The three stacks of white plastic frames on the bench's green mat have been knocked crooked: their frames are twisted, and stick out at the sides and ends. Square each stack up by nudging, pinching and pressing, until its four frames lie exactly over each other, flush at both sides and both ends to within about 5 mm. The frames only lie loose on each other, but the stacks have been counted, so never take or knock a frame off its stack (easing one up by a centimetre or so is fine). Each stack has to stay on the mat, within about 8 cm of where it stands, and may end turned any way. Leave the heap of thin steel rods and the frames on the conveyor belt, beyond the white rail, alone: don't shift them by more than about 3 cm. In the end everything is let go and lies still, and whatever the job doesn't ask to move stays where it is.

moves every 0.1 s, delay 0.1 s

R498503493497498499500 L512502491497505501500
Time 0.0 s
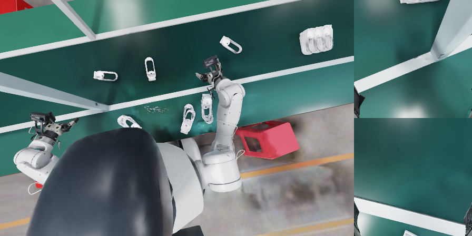C587 R541703334464556574589498545121e559697216 L352698269513556582598502483121e394685162

R496506485494495497500 L524504482493509501500
R497507482494494496500 L530506479491511502500e487476468
R497508482494494495500 L532508481492511503500e485473468
R497508483494495496500e523491496 L531510482492511503500
R497508484494495496500e528488496 L532510484492511503500
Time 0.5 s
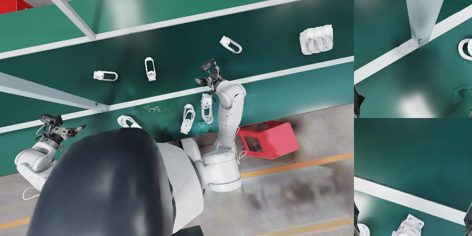C587 R540706327461565565586499552121e563696214 L364700261524564573594502467121e389677152

R499510482493494494500 L534510487492512503500
R499510483493494495500 L533510489492511503500e485479487
R498509484494494496500e525486498 L533511491493511503500e482478489
R498510483494494495500e531482497 L535513491492512504500
R500511483494494494500 L534512493493511504500
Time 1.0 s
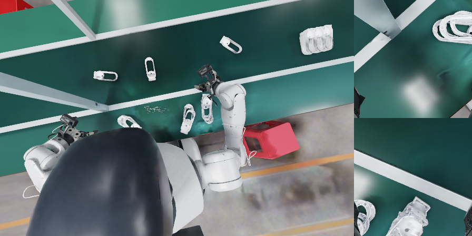C587 R538710320460573555581501559121e573691213 L378704256532573560587502451121e385670146

R499510483494494494500 L534512496493511504500
R498510483494494494500e525481501 L535513497493512504500e477486508
R498509484495495495500e530477501 L533512499494512505500e474484511
R501511483494494494500 L533513499494512505500
R499511482494494494500 L535513501494512505500
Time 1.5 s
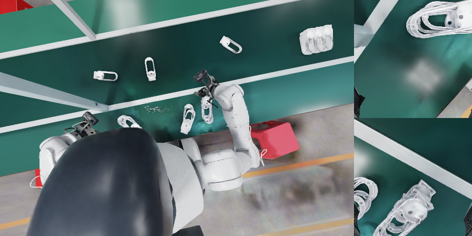C587 R538715311463583542574500567121e586682214 L397711254536583542575501434121e374664150

R499510483495494494500e521479505 L533512502495511505500
R498510483495494494500e525474507 L533512504495512506500e475494533
R501512482494494493500 L533513505495512506500e475495541
R499511483495494494500 L530513505496512506500
R499510483495494494500e516478510 L530513506496511506500
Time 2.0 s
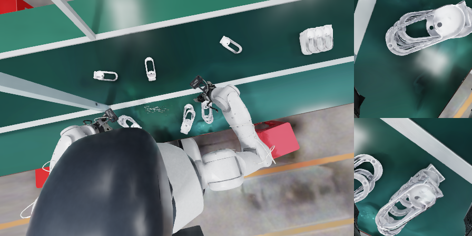C587 R537720302468590530567500574121e594674216 L413718255534590527560501420121e364663166

R499509484495494494500e519472513 L530512508496510506500
R502509486496495494500 L528510509497509505500e499511540
R500506491497496496500 L520507507498507503500e495500532
R499505492498497497500e510482510 L513506505499506503500
R499504493498498497500e512478511 L511506505499505503500
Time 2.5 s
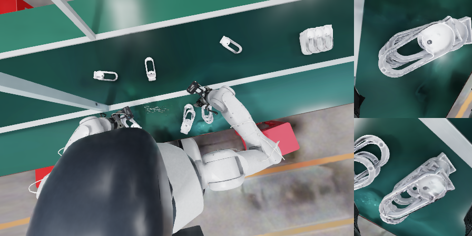C587 R536724296473594521562500579121e599667220 L426723258529594516547500412121e364669184

R502504493498497496500 L512505504499504502500e499500521
R501502495499498498500 L510504503499503502500e494494521
R500502496499498499500 L506503502499503503500
R500502496e506486508 L505503502499503502500
R500502497499499498500e507483510 L506503503e496494514
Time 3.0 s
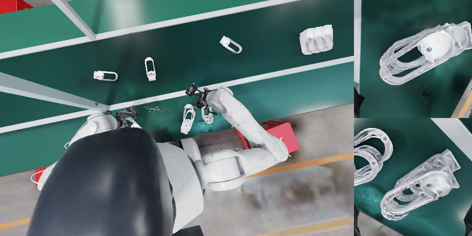C587 R536726293475595518559500581121e601661223 L430726260526596513542501409121e364670192

R503502497499498497500 L505503502500502501500e494490516
R500502497 L503503502499503502500
R500501497 L503502501
Re502493504 L502501501
Re502494505 Le495493505
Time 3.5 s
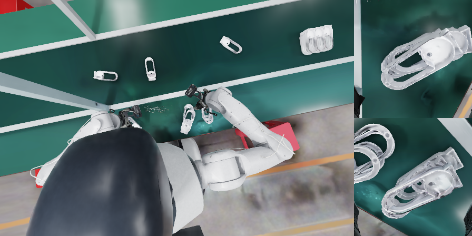C587 R536726292476596517558500582121e603657225 L433727260525596511539500408121e363668197

Le495493505
hold
hold
hold
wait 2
R505501497499505498460 L496501500500505502460
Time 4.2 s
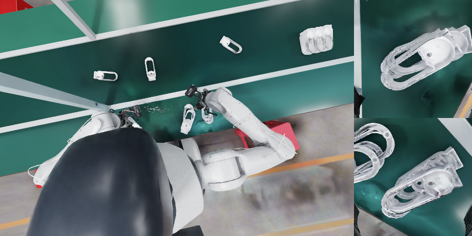C587 R536726292477596517558500582121e603656226 L433727260525596511539500408121e362667198

R511502494498511497460 L492502501499510503460
R516504490497515497460 L487504502499513504460
R519505488496517496460 L485506503499515505460e491483515
R519506487495518496460e506482499 L485507502499516505460e491481517
R518506487495518497466e506482499 L484507503500516506465
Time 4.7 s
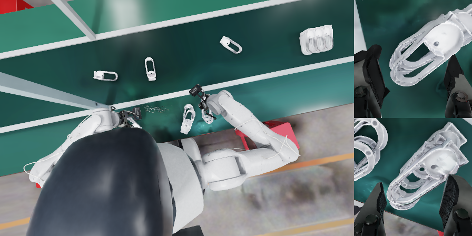C587 R543728288485597517576500565055e605653223 L428729261521598504517500402055e361664202

R520507488496517496482 L487509502500516506481
R518509488496518497493 L488510501500516505492
R517510487495518498500 L490511501500516505500e497489513
R516512487495518499500 L492512502500516505500e497488515
R515514489495519499500e500501496 L491513502501516506500
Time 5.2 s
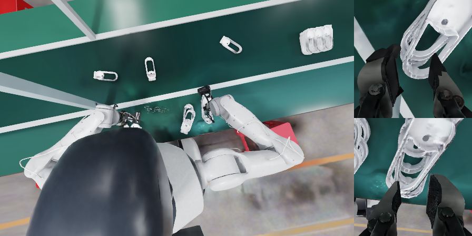C587 R552732282495599513593500536029e606650221 L422734261512599499487500401028e360660208

R513515490494518499500e500501499 L493513501501515505500
R510510495497510499500 L498508499500509502500
R506509497498509500500 L499507500501508502500
R505511496497511500500 L499508501501510502500e497481518
R504511496497510500500 L496508500500509503500
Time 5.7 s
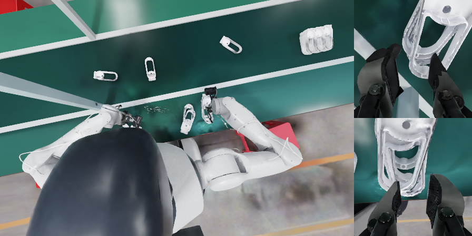C587 R557737279499600507599500511029e606651219 L420739262506600499466501406028e360657212

R502508497498507500500 L494505501501506503500
R501507498498506500500 L498504500501505502500
R501507499498506500500 L500504500501505502500
R500507500498506500500 L501504500501506501500e501491511
R500507499498506501500 L500505500500506501500e501490511
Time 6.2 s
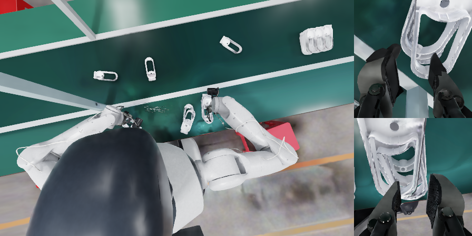C587 R558741278500600503600500499029e605655219 L419742262502600500456501410028e360653217

R500507500499506501500 L498504501500505502500
R500505499499505500500e499501502 L500503500500504501500
R500503500e500499503
Le500494505
Le500494505
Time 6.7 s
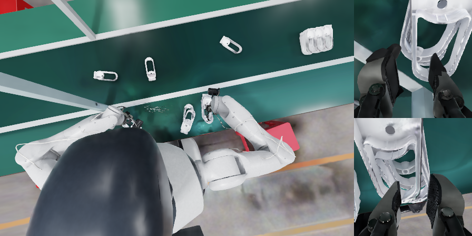C587 R558744277500600501600500491029e604657219 L419744262501600500450500413028e360650220

hold
hold
hold
R503513500500499500500 L500514500
R505526500 L501528500
R502520499499499500494 L500521497500499501494
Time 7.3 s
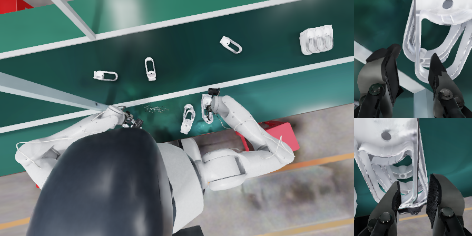C587 R559747278500600502600500492029e603658219 L419747263501600501450501414028e360650222

R499507499499500501494 L500508496499500500494e502491510
R499500501500500501488 L500501499500500500488e501485513
R499500500500500500488 L497499502501501501488
R499500499500500500489 L498499501500501501490
R499500500500500500492 L500500500500500500492e502489510
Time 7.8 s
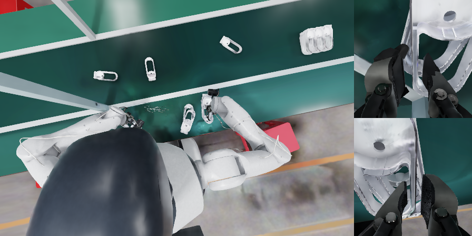C587 R560750278500600501600500493013e603660219 L418751262500600500450500413013e362648225

R500497498500497500494 L504496499500503500494e503484514
R501493496500494500495 L505492497500508501495
R503495494500489500495 L513494495500511500495
R505499494500486500495 L515498493500514499495e509488518
R506502492500486499495 L517501493500515499495e511486522
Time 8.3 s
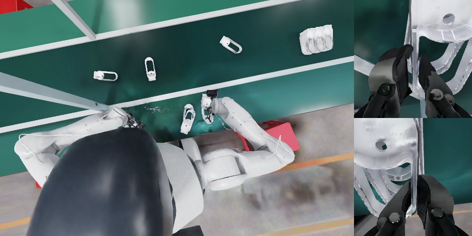C587 R560749276499600501600501505006e604657219 L422749261501600500440500420006e363645229

R506503492500487499504 L513502494500515501504
R504503495500492499500 L508503496500509500500
R502503499 L502503498
R500502500500499500520e499505497 L498502499500500500520e508483514
R500501500500500500520 L498502499500499500520e510480517
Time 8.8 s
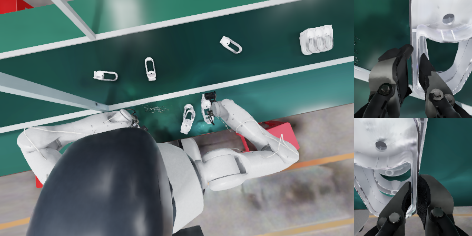C587 R561750274500600501598500520008e605654220 L428750259502600500428501431009e367643235

R500509500500501500514 L495509501500500502514
R501518500 L496519500
R500513499500500500488 L497514498499500500488
R499504500500500500494 L497506497499500500494e504496505
R499500501500500500489 L497501500500500500489e503493505
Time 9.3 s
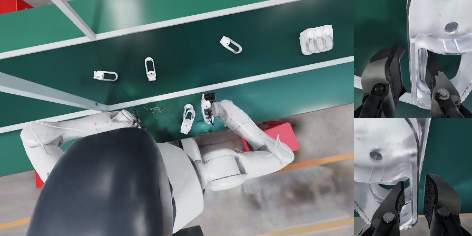C587 R562755274500600501598500519019e604657218 L428755259501600500428501431019e370641239

R499500500500500500491 L496500501500500501491
R500500499500500500492 L497500501500499501492
R500500499500500500495 L497500501500499500495
R500500500500500500495 L498500501501500500495
R500500500500500500495 L498500501500500501495
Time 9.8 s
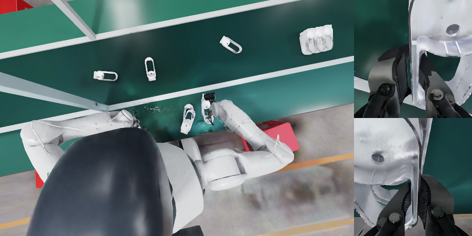C587 R561755274500600501598500519006e604658218 L428755258501600500428501431006e371640240

R500500500500500500495 L499500500500500501495
R501496504500502500504 L495497502500498500504
R502493508500505500500 L492494504500496500500
R502496512500507500500 L489497506500495500500
R502500513500508500500 L488501506500495500500e499490501
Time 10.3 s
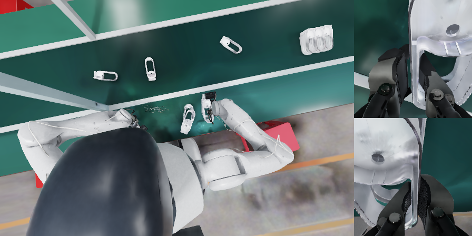C587 R562753276500600501599500515006e603658219 L425754259500600500430500428006e370638240

R500503508500505501500 L492503504500496500500e502491505
R499504503 L496503502
R499503500500500500520 L501502500500500500519
R499501500500500500520 L501501500500500499519
R499509501500500500514 L500509499500500500514
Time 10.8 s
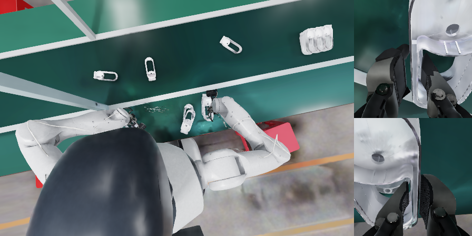C587 R562754278500600501600500509017e602661219 L422755261501600500433500425016e371636241

R500518500 L500518499e510506507
R499513499500500500488 L501514497499500500488e508504507
R499504500500500500494 L500505496499501500494
R499500501501500500489 L500501498499500500489
R499500500500500500491 L501500498499500500491
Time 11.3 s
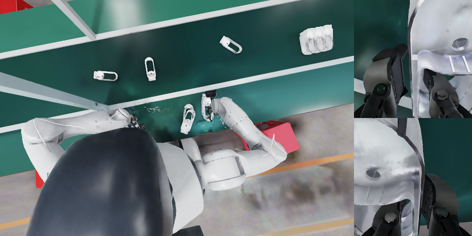C587 R562759278500600501600500510016e601663219 L422759261500600500433501426016e373637242

R500500499500500500492 L501500499500500500492
R500500500500500500495 L501500499500500500495
R500501500500500500495 L501500499500500500495
R500500500500500500495 L501500499500500500495
R500500500500500500495 L501500499500500500495
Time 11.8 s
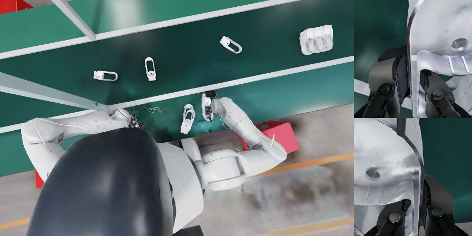C587 R562759278500600501600500509006e601664219 L422759261500600500433500425006e373637242

R499497505500503500504 L496497502500498500504
R498493510500505500500 L491493504500495500500
R496496514500506501500 L486496507500493500500
R495500516500507501500 L485500510501492500500
R496503510500505500500 L490502507501495500500
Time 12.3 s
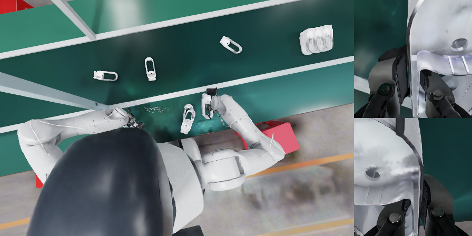C587 R562758282500600501600500502006e599665221 L419758262500600500439500421006e371636241

R497503505 L496503503
R498502500500500501520 L500502501500500499519
R499501500500500501520 L500501501500500500519
R500508500500500500514e500500503 L499508501500499500513
R500515500e497504503 L499515501
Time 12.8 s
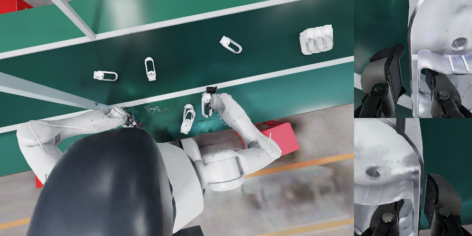C587 R561759284500600501600500500024e598668222 L417759263501600500441500419023e370637240

R500511499500500500488 L499511500500500500488
R499504501500500500494 L500504499500500500494
R499501501500500500489 L499501500500500500489
R500500500500500500491 L499501500500500500491
R500500500500500500492 L499501500500500500492
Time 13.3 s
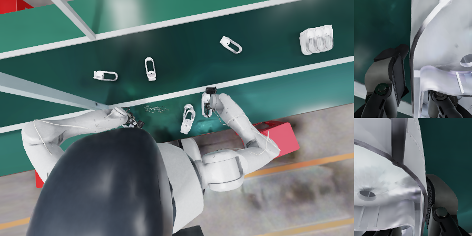C587 R561762284500600501600500499012e597669222 L417763263501600500441501419011e371639241

R500500500500500500495 L499501500500500500495
R500500500500500500522 L499501500500500500522
R500500500500500500523 L499501500500500500522
R500500500500500500516 L500500500500500500516
Le503498503
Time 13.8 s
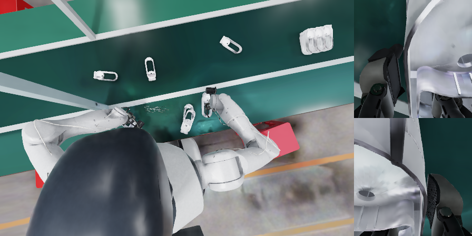C587 R561763284500600501600500499026e597669222 L417763263501600500441501419026e371639241

R500491500 L500491500
R500481500 L500481501
R501473501 L500472502
R502469501 L500468502
R502464501 L501463504
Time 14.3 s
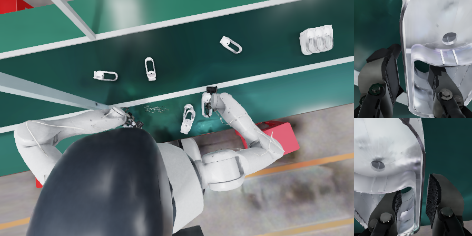C587 R560755284500600501600500499028e600665223 L417755262501600499441500419028e369634240

R502461501 L501460504
R499467504501494500500 L503467504501494500500
R496475507502488500500e508477512 L506475502500488499500
R488480515502484500540e501489518 L514479498500485498540
R483481523502481499540 L520480497500482498540
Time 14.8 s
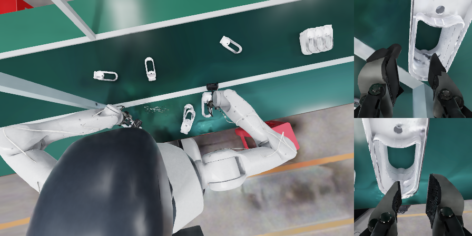C587 R558739285499600502599501511034e604655226 L419740262501600499451499413034e365626237

R477484528503481500540 L525484495500481498540
R474488528503483501540 L525487495500482498540
R483493518502490502540e493503517 L517493495500491499540
R485495516502491502534e495498517 L514496495500492499534
R489496516501489499518 L516496494500489499519
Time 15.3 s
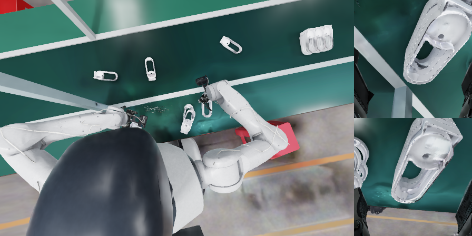C587 R549734296497600504592501539108e599659235 L428734260504600500478501402107e366625238

R486496516501490500507 L517495494500491499508
R488497512501493501500e495498513 L512497495499494499500
R491498510501495501500e498493512 L510498497499494499500e501507500
R495497509501495500500 L509498498500494499500e500507500
R495497508501495500500 L508498497500496499500
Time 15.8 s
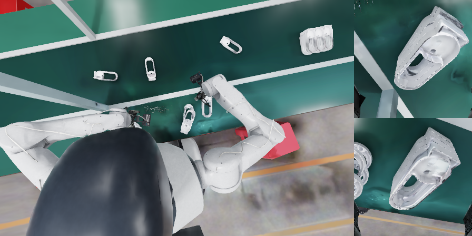C587 R544732302496600505586500552120e596660242 L434733258506600500493500400120e368627239

R495499506500496500500 L506499497500497500500
R495500505500497500500e499494509 L506499498500496500500
R495499505501497500500e500491509 L507498497500496499500
R498498507501496500500 L506498497500497499500
R498498506 L505499497500498500500
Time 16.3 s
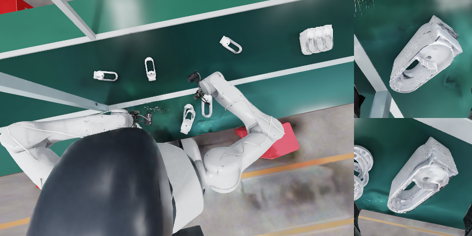C587 R541732305496600506582500558120e595658245 L437732257507600501500501400120e368629240

R498499502 L503499499
Re500496503 L502499499
hold
hold
hold
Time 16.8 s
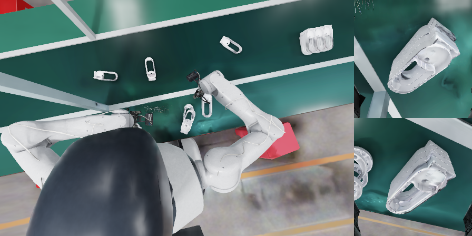C587 R540732306495600506581500559120e595658246 L438732256506600501502501400120e368629240

hold
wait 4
R493498495501494500500 L493501502500504500460
R486495489502489501500 L487502504500509501460
R481494482502485502500 L479503507500512502460
R480495478502483502500 L476504509500515502460
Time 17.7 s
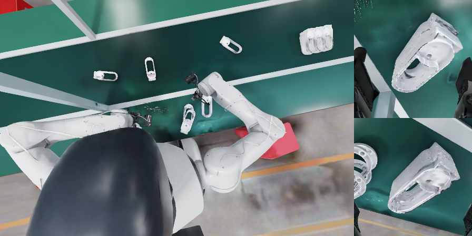C587 R537730303493600507574500567120e596657246 L436732257506600500491500400083e368628239

R479496476502482502500e505490499 L474506510501515502460
R479497475502482502500e505490500 L475507509501514502466
R480497476502482502500 L475508508500514502481
R479497476502483503500 L476509508500515502493e492504491
R479498475501483503500 L477513507501515502500e494506492
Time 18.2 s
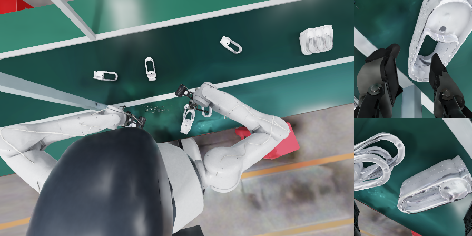C587 R525728291486599508549500587120e598654245 L424735261503600499462500407029e365626236

R480500474501482503500 L481517505500514501500
R480500474501482503500 L486519501500513501500
R480500473501482503500 L490520500500512502500
R479501473501482503500 L495512497499507501500
R479501473500483503500 L497505497e506493507
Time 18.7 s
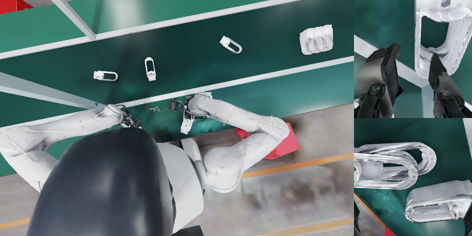C587 R515728279479598505519499598120e598654244 L417743264501600501441501419029e364628235

R487501483499490502500 L498502498e506489508
R489501486500491502500 L497500500
R488501485500490502500e498500504 L498500500
R487501483499490502500e497500505 L498500500
R491499490500492502500
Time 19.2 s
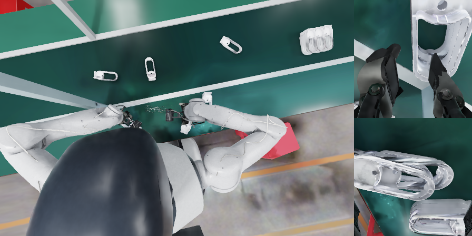C587 R508728270475597499499500600120e597656245 L417744263501600500440501420029e366626238

R492499493501494502500 Le506492507
R494500493501495501500 Le507490508
R494501493500495501500
R494501493499496501500
R495500494500496501500
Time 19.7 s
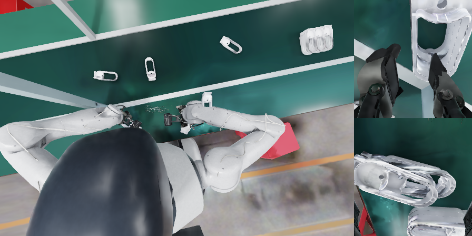C587 R505728266473596497489500599120e596657246 L417744264501600500440501420029e367624239

R495500494500496501500
R495501494500496501500
R496501496 Le505493505
R498500497 Le505494505
hold
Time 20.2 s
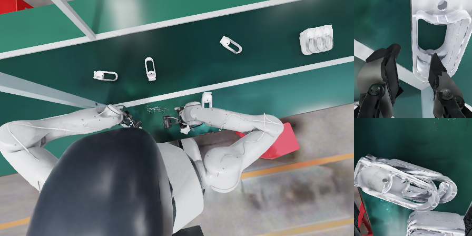C587 R503728264472596496484500599120e595657246 L417744263501600500441501420029e368623240

hold
hold
hold
R503502501500494498460
R507503501500488497460
R509504503501485496460
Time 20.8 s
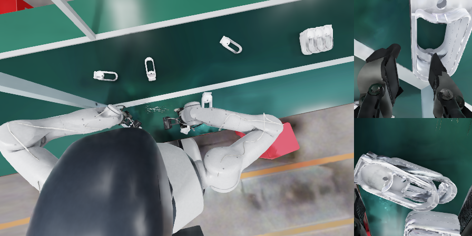C587 R504729263474596494477500597098e595658247 L417744263501600500440501420029e368623240

R511504504502483495460
R510506505503482496460
R510507505503482496467
R509508503502482496482
R508508503503482496493
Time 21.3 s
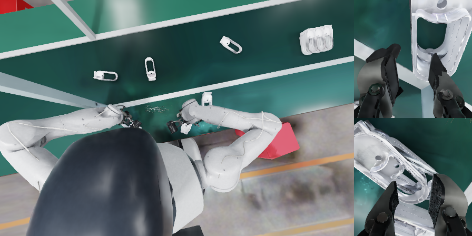C587 R509732265484598490447500584032e593658249 L417744263501600500440501420029e369622240

R507510503503483496500e496495511
R506511502503482496500e495493512
R506510504504481496500
R504510502504482497500
R502507501502490499500
